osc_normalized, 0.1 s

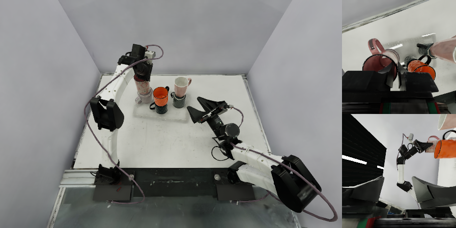R 266 -95 312, 79 52 32, 15 34 -93, 84. L 526 149 201, 58 -22 -79, -34 -94 2, 8. Camera -112 12 858, 51 0 -86, 0 -100 0

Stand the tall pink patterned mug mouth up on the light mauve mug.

[0.000, 0.000, 0.000, 0.000, 0.000, 0.000, -1.00, -0.002, 0.001, -0.013, 0.000, 0.000, 0.000, 0.99]
